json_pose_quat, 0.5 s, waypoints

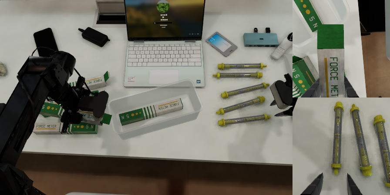R 360 -338 64, -11 56 -82, 98 18 -2, 36. L 298 256 138, -3 -17 -98, -99 15 0, 32. Camera 3 4 850, 45 9 -89, 5 -100 -7
{"right": {"position": [0.360, -0.338, 0.064], "rotation": [0.236, -0.614, -0.730, -0.188], "gripper": 0.036}, "left": {"position": [0.298, 0.256, 0.138], "rotation": [0.067, 0.649, -0.755, 0.056], "gripper": 0.032}}

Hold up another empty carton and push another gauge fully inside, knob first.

{"right": {"position": [0.352, -0.303, 0.015], "rotation": [0.232, -0.610, -0.734, -0.188], "gripper": 0.028}, "left": {"gripper": 0.027}}
